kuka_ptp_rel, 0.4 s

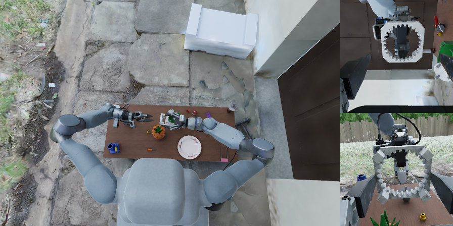R joints -7 37 -69 91 64 36 -37, 393 23 396, 9 100 0, 100 -9 -1, 70. L joints -21 -43 111 -75 54 -33 -77, 400 87 399, -9 -100 0, 0 0 -100, 85. Camera 70 -38 1529, 31 1 -95, 3 -100 0

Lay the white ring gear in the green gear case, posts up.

R: PTP_REL {A1 2.64, A2 -6.07, A3 0.72, A4 4.88, A5 -3.40, A6 -10.19, A7 1.50}
R: GRIP(57.1)
L: PTP_REL {A1 -2.83, A2 0.70, A3 1.41, A4 -7.73, A5 -10.75, A6 -4.90, A7 13.29}
L: GRIP(66.1)
